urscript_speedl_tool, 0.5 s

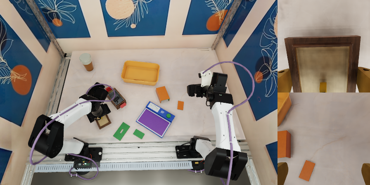R 312 759 473, -8 71 70, 99 1 11, 90. L -249 917 383, -7 98 16, 86 -2 50, 76. Camera 961, -2 86 51, 100 2 0

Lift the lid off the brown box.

speedl(in_tool([-0.001, 0.000, 0.002, 0.00, -0.01, 0.00]), a=5) # right
rq_move(7) # right
speedl(in_tool([0.000, 0.000, 0.000, 0.00, 0.00, 0.00]), a=5) # left
rq_move(63) # left
